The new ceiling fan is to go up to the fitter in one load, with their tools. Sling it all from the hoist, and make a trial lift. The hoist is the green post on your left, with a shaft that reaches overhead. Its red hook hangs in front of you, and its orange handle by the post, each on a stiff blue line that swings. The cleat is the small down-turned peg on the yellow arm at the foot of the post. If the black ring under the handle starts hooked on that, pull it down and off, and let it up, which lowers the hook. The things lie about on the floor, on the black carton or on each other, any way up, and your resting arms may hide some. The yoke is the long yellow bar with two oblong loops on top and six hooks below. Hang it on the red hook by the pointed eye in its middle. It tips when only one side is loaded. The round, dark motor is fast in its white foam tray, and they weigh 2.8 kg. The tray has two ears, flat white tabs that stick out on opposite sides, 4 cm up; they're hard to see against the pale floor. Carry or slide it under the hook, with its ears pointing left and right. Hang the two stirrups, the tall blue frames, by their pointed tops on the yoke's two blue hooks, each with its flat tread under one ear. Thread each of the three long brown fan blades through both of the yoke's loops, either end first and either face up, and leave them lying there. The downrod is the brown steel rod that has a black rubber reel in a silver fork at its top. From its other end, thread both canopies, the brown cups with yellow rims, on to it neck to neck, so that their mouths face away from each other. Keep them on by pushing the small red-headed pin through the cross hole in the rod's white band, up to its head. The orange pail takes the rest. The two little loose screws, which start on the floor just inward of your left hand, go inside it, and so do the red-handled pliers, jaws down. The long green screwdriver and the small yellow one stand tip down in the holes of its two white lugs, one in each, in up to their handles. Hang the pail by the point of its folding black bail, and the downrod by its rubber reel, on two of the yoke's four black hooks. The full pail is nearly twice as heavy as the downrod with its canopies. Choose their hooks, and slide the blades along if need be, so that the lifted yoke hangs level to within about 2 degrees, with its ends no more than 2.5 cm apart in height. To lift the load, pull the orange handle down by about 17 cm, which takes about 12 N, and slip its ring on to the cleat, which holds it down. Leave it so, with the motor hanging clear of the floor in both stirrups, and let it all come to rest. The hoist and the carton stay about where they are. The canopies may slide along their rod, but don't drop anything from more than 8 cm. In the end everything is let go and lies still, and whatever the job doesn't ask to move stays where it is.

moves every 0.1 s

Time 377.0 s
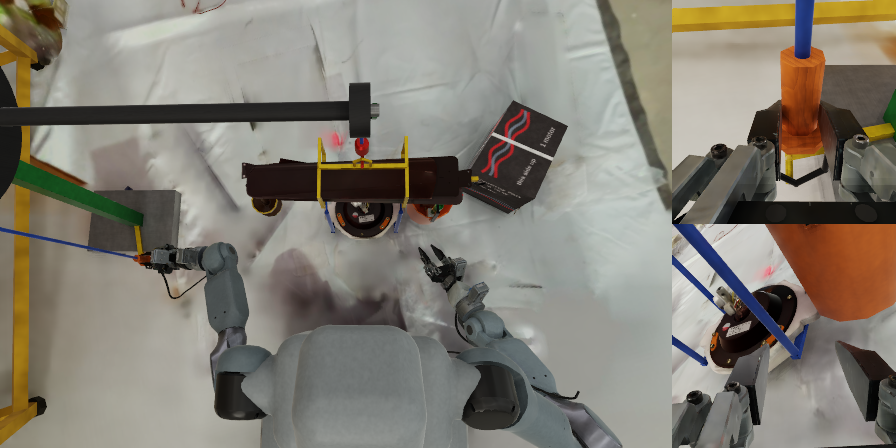C579 R549851304456544578586544524046e616760185 L323855293404529502502498600022e424793216

L511541491497499496490
L506533491497499497490e497499506
L502525490497500498490e493498504
L496518491497500499490
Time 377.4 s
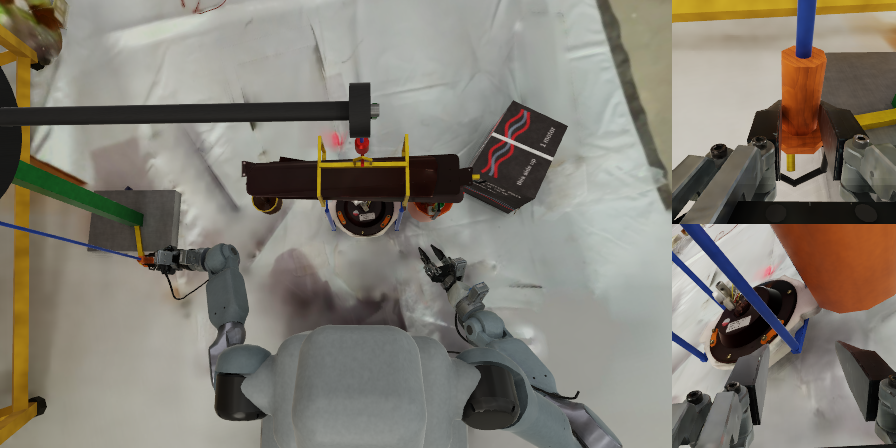C579 R549851304456544578586544524046e616760185 L323861293404528502502498600022e422793219

L494514492498499500490
L495511493
L495509493498499500490
L497505494
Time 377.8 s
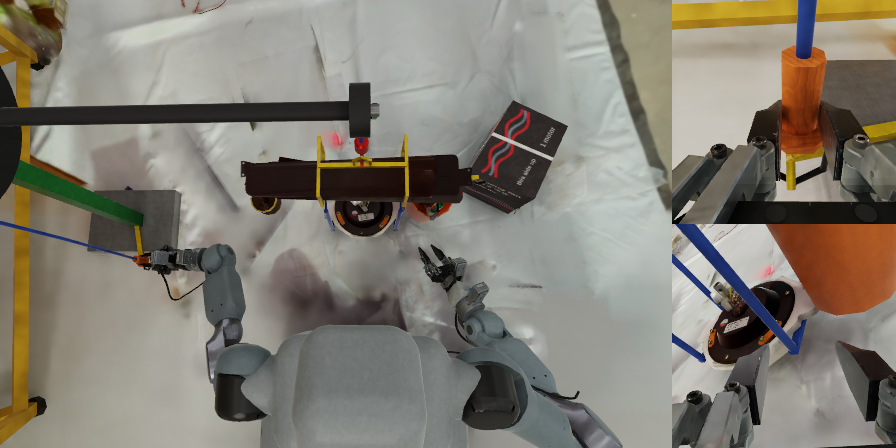C579 R549851304456544578586544524046e616760185 L318861293403525502501499600022e420792222

L500501495
L502498496
L501497496
L500498496
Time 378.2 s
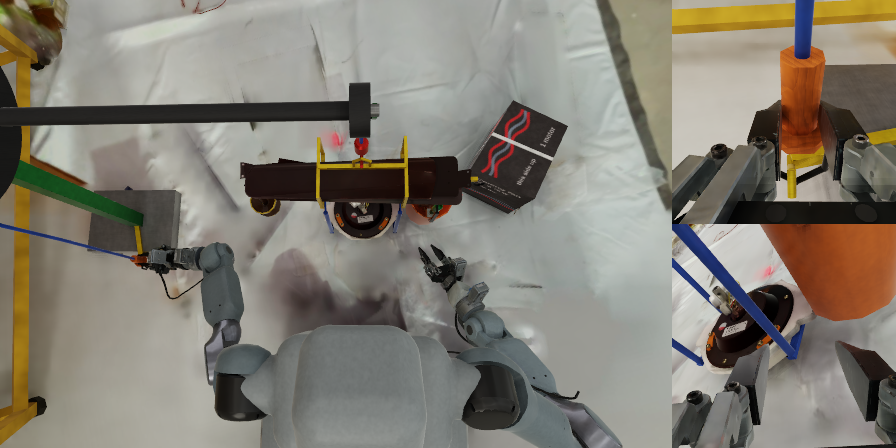C579 R549851304456544578586544524046e616760185 L318859293403526501501499600022e420792221

L499497498
L499497498
L498496499
L498497499
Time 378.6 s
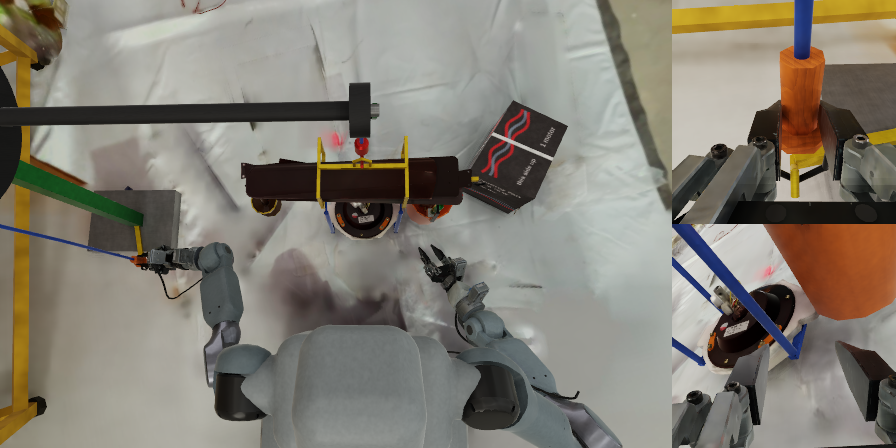C579 R549851304456544578586544524046e616760185 L318858293404527500501500600022e420792219

L498498500
L498498500
L498498500
L498498500
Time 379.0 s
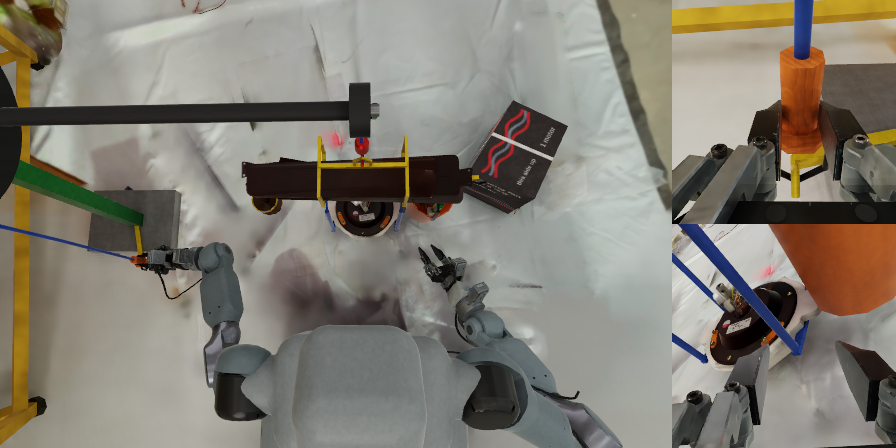C579 R549851304456544578586544524046e616760185 L318858293404527500500500600022e420792219

L498498500
L498499500
L498499500
L498498500
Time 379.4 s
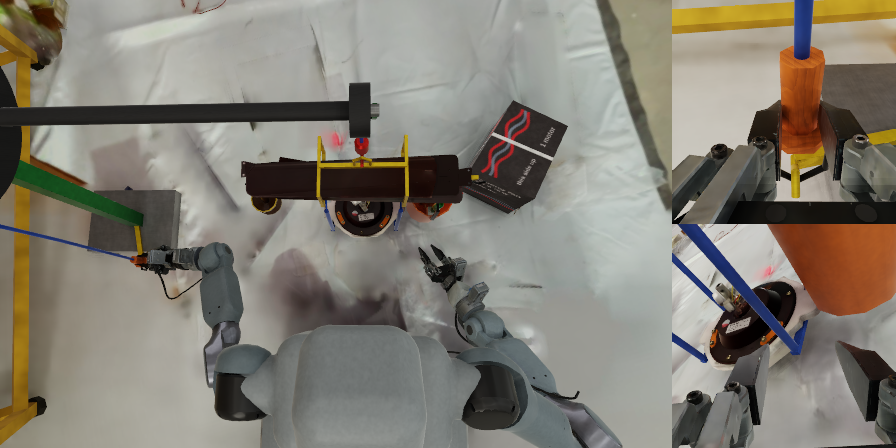C579 R549851304456544578586544524046e616760185 L318858293404527500500500600022e420792219

L498498500
L498499500
L498499500
L498498500
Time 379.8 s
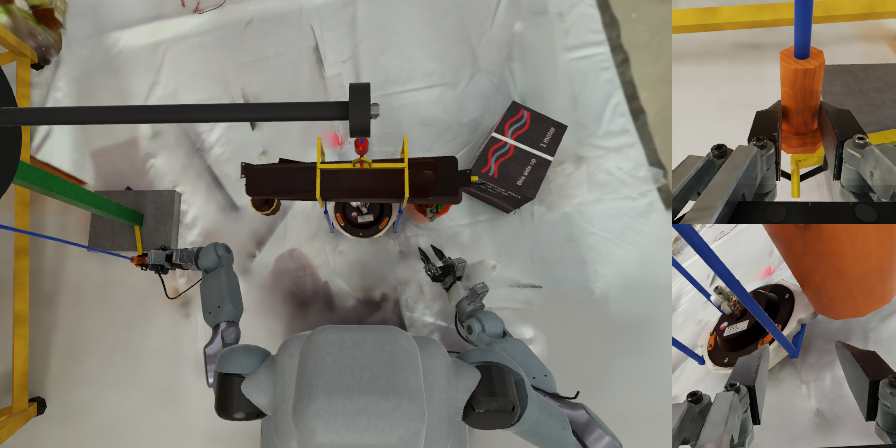C579 R549851304456544578586544524046e616760185 L318858293404527500500500600022e420792219

L498498500
L498499500
L498499500
L498498500
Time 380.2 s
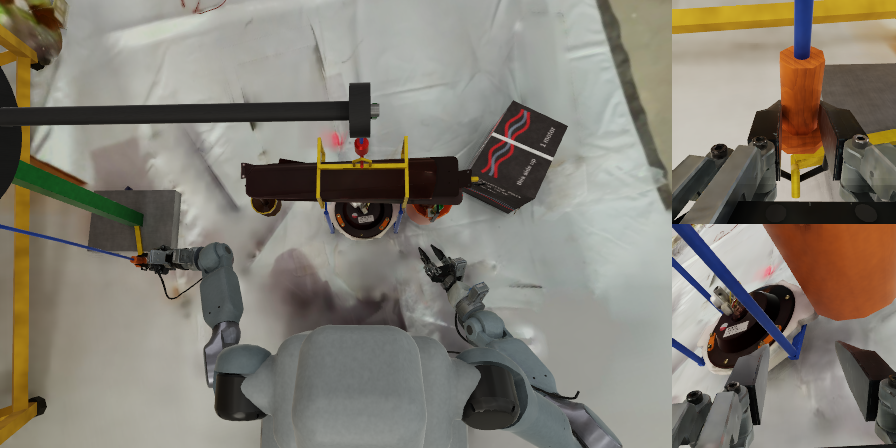C579 R549851304456544578586544524046e616760185 L318858293404527500500500600022e420792219

L498498500
L498499500
L498499500
L498498500
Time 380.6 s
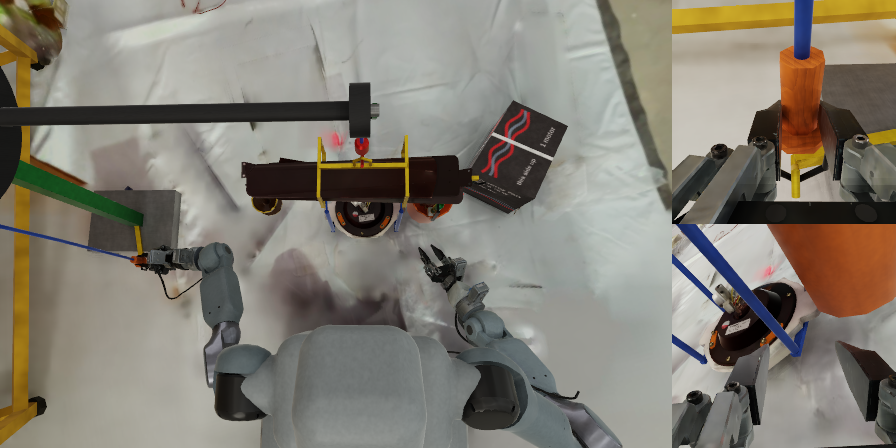C579 R549851304456544578586544524046e616760185 L318858293404527500500500600022e420792219

L498498500
L498499500
L498499500
L498498500
L498498500
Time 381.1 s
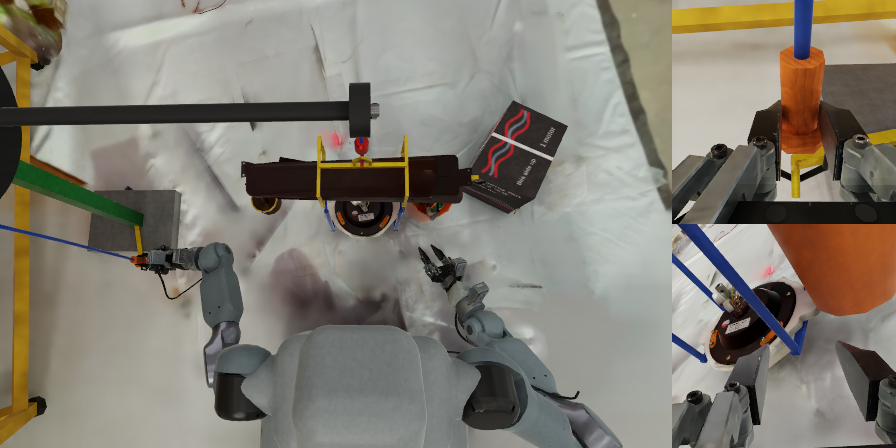C579 R549851304456544578586544524046e616760185 L318858293404527500500500600022e420792219

L498499500
L498499501
L498499500
L498499500
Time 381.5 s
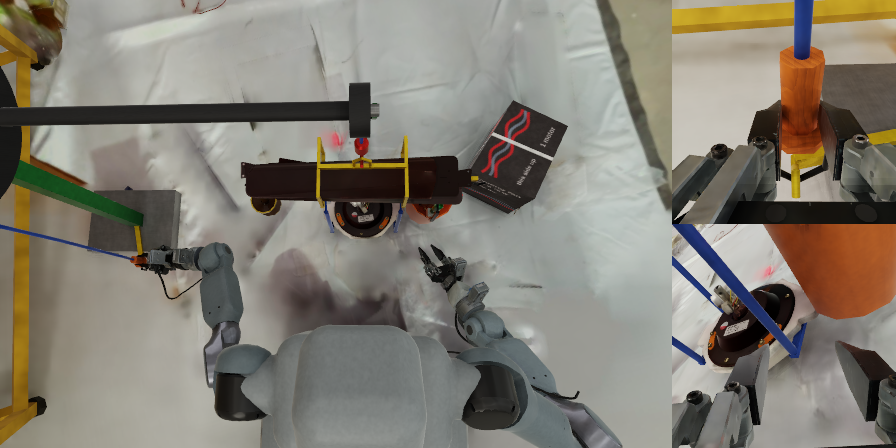C579 R549851304456544578586544524046e616760185 L318858293404527500500500600022e419792219

L498499500
L498499500
L498499500
L498499500
L498499500
L498499500
L498499500
L498499500
L498499500
L498499500
L498499500
L498499500
L498499500
L498499500
L498499500
L498499500
L498499500
L498499500
L498499500
L498499500
L498499500
L498499500
L498499500
L498499500
L498499500
L498499500
L498499501
L498499500
L498499500
L498499500
L498499500500501500514
L498499501500501500509
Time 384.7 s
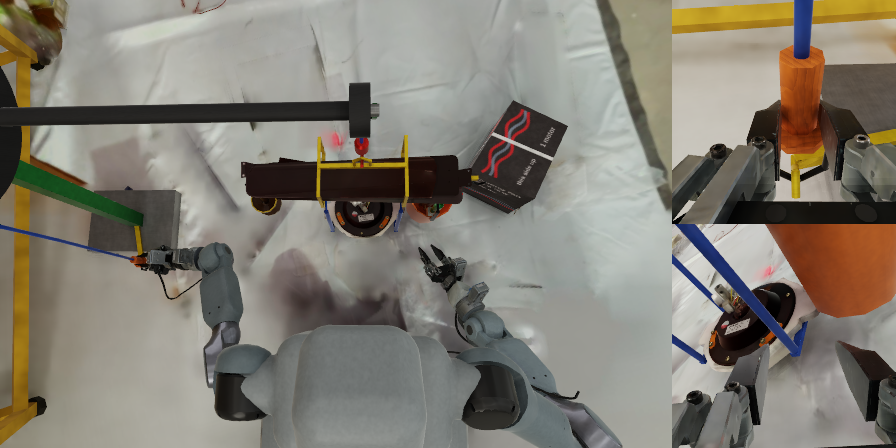C579 R549851304456544578586544524046e616760185 L318858293404527501501500600023e419792219

L498499500499500500507
L500500499
hold
hold
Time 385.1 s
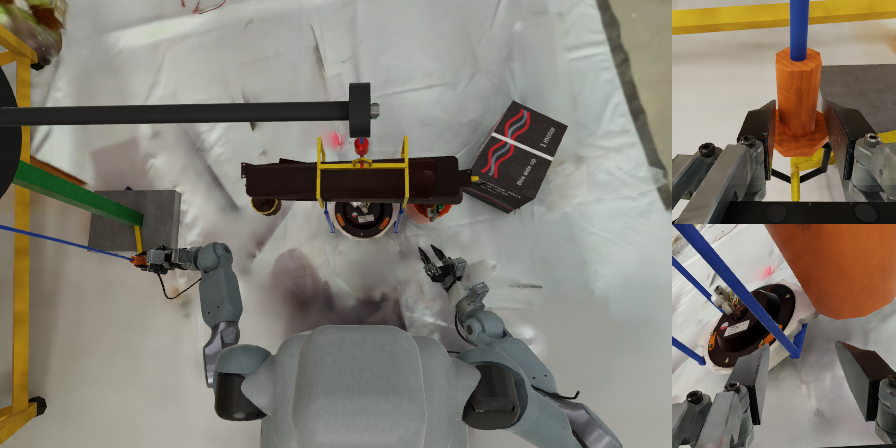C579 R549851304456544578586544524046e616760185 L318858293404528500501501600030e419792219

L500499500500500501525
L500500500500500501525
L500501500500500500517
hold
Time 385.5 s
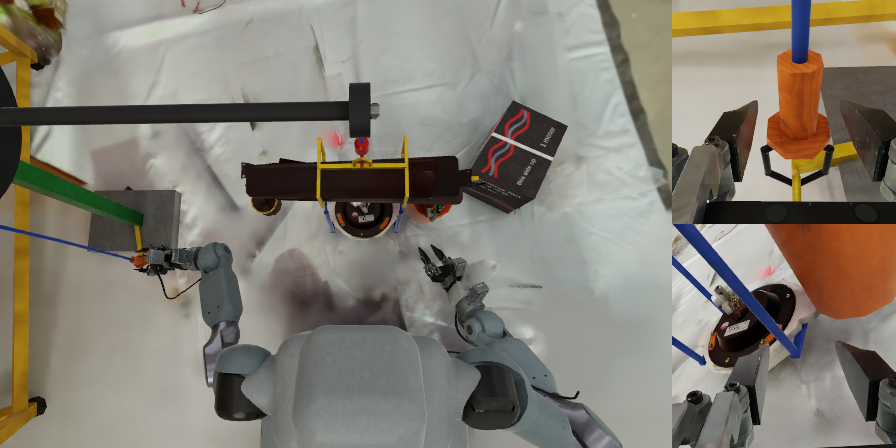C579 R549851304456544578586544524046e616760185 L317857292404527500501501600054e419792219

hold
hold
hold
L510497501
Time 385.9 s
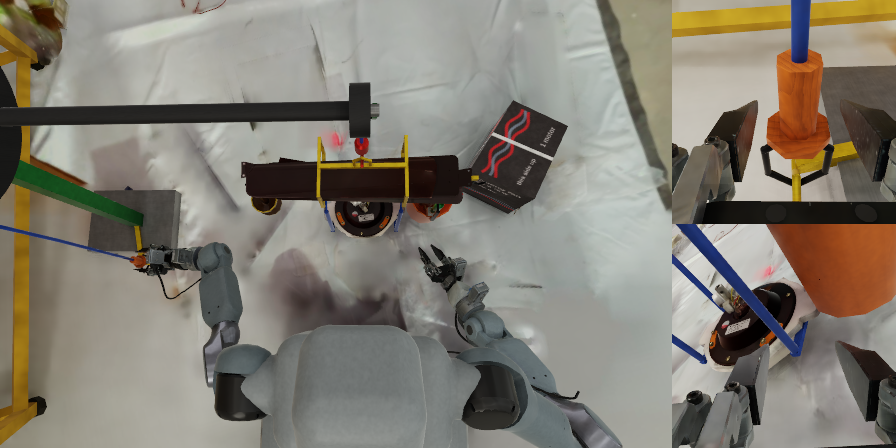C579 R549851304456544578586544524046e616760185 L317858292404527500501501600054e419792219

L518495501
L527490501
L531485500
L535479502
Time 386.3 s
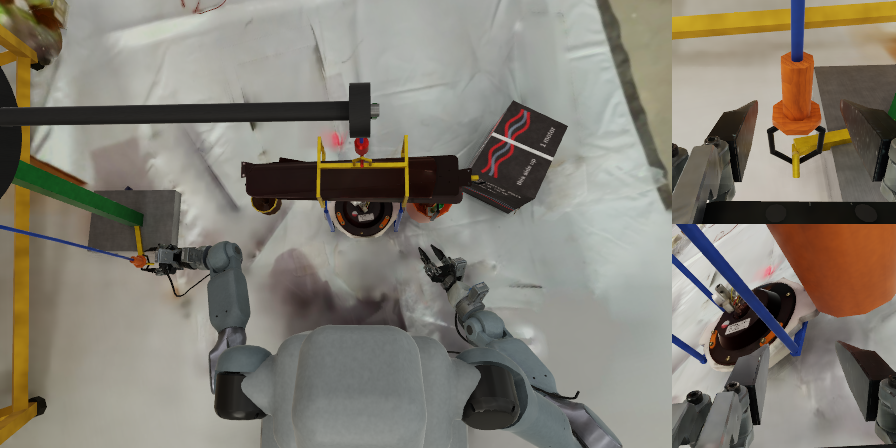C579 R549851304456544578586544524046e616760185 L326853292404527500500501600054e422792215

L537476503
L523485502
L508495501
L501500498
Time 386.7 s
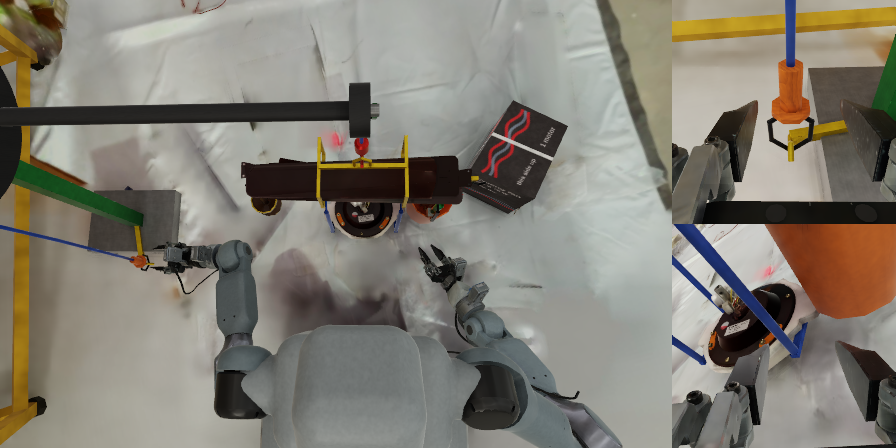C579 R549851304456544578586544524046e616760185 L335847293404527501501500600054e426793211

L500500498
hold
hold
hold
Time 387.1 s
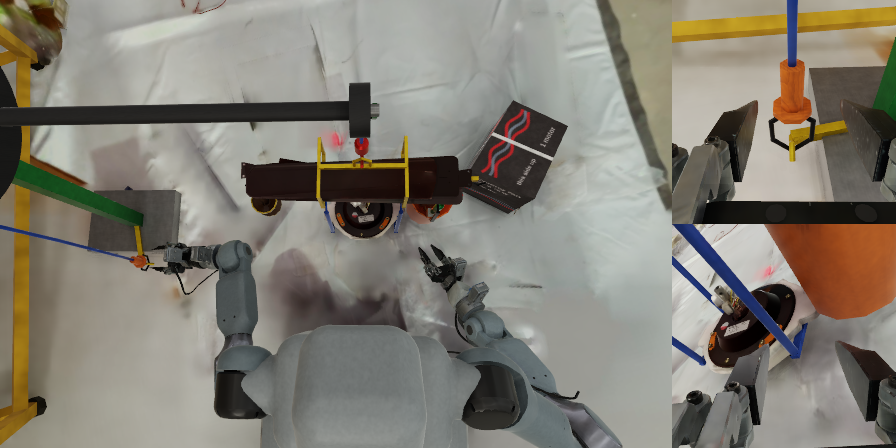C579 R549851304456544578586544524046e616760185 L335847293404527501501501600054e426793210

hold
hold
hold
hold
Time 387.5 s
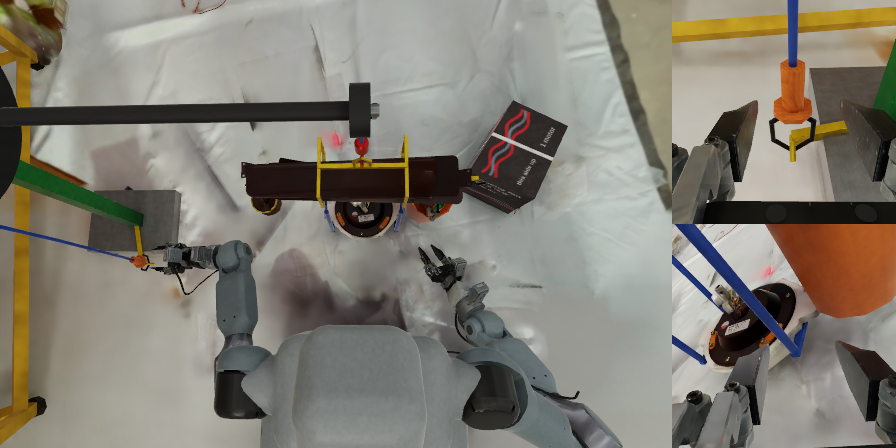C579 R549851304456544578586544524046e616760185 L335847293404527501501501600054e426793210

hold
hold
hold
hold
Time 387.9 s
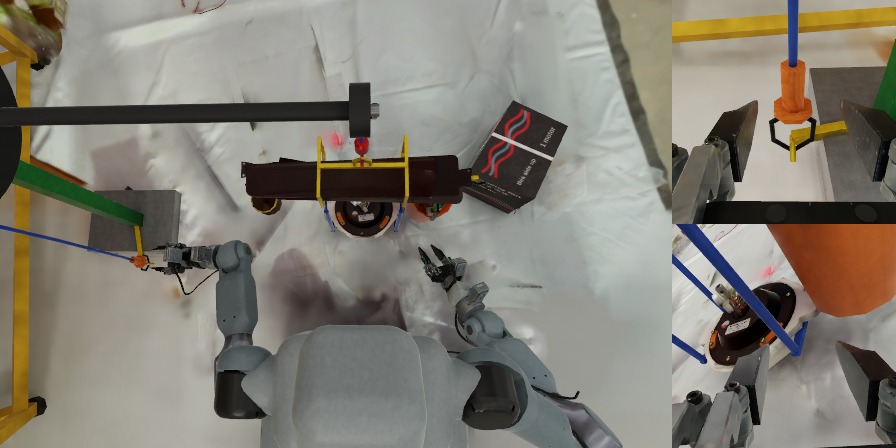C579 R549851304456544578586544524046e616760185 L335847293404527501501501600054e426793210

hold
hold
hold
hold
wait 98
done
